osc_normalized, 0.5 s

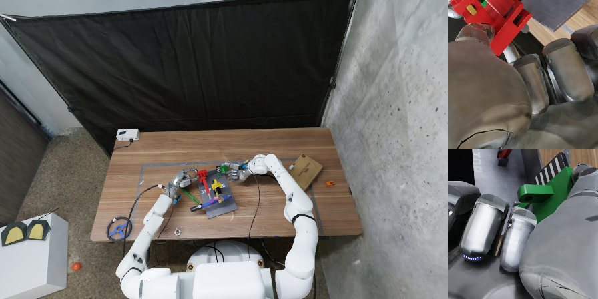R 653 2 111, 23 97 -10, 18 6 98, 53, tips -47 -135 233, -46 -201 235, -13 -144 130, 6 -146 130, 25 -150 123. L 621 143 113, 22 -94 -26, 94 28 -20, 16, tips -34 149 233, -34 173 233, -12 143 138, 9 144 134, 28 149 125. Camera -86 2 1391, 56 -1 -83, -4 -100 -2

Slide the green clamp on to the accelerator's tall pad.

[-0.007, -0.003, 0.006, 0.042, 0.025, -0.052, 0.79, 0.000, 0.000, 0.000, 0.000, 0.000, 0.000, 0.000, 0.000, 0.000, 0.000, 0.000, 0.000, 0.000, 0.000, 0.000, 0.000, 0.000, 0.000, 0.000, 0.000, 0.000, 1.00, 0.000, 0.000, 0.000, 0.000, 0.000, 0.000, 0.000, 0.000, 0.000, 0.000, 0.000, 0.000, 0.000, 0.000, 0.000]
